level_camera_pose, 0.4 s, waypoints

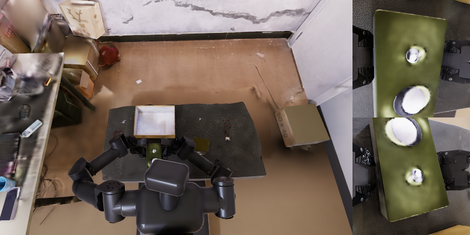R -90 1397 219, -54 82 -19, 3 25 97, 0. L -224 1391 218, 41 89 -20, 5 -24 -97, 0. Camera 1437, 1 94 35, 100 -1 0
R477849305446582481503525597000 L444848305541589480505476403000

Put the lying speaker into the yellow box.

R479849305446582481502525597000 L442848304541589480506475403000
